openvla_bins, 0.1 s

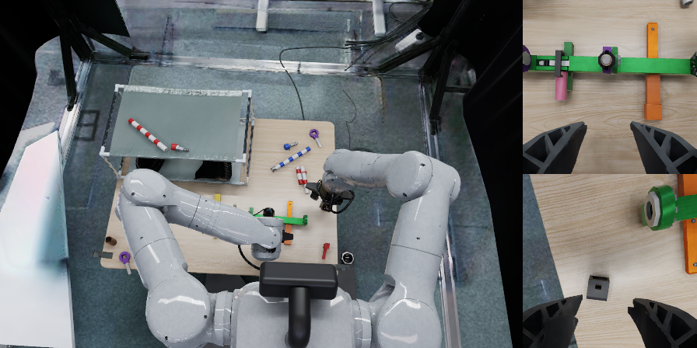R 212 85 1302, -6 40 91, -96 -27 6, 45. L 20 191 1213, 3 12 99, 100 6 -4, 39. Camera 1304, 0 -38 -92

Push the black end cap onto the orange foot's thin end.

130 127 128 130 135 134 150 128 128 128 128 128 128 125
